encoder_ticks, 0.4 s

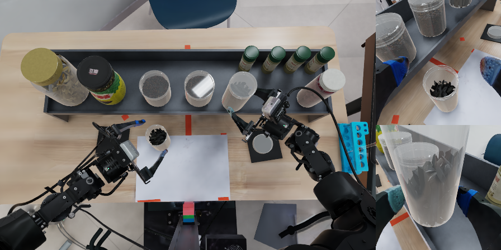R joints 27 49 -56 64 34 33 37, 358 -131 190, 62 78 -9, 79 -62 0, 60. L joints -9 -65 58 104 -35 -4 -20, 262 82 193, 59 -76 -27, -81 -58 -13, 86. Camera 153 -7 848, 20 0 -98, -3 -100 -1
2353,2609,1411,2771,2438,2418,2466,60,1943,1311,2706,3229,1655,2000,1824,86

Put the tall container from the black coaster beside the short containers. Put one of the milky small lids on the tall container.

2393,2563,1404,2684,2435,2435,2476,45,2044,1364,2730,3062,1653,2049,1611,87
